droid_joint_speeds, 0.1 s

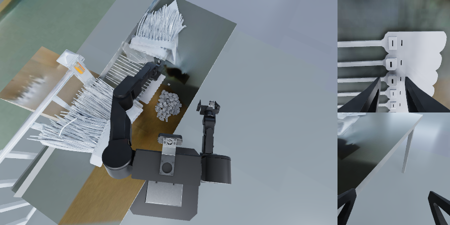R joints 4 6 0 -104 -6 -1 31, 446 -229 73, 93 1 -36, 1 -100 0, 99. L joints 66 -13 -86 32 78 -3 -65, 613 165 17, 8 -4 -100, -41 -91 0, 34. Camera -5 4 1212, 29 2 -96, 10 -99 1

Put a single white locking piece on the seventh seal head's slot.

[0.00, 0.00, 0.00, 0.00, 0.00, 0.00, 0.00, 0.01, 0.08, -0.25, 0.00, 0.83, -0.03, 0.38, -0.26, 0.66]
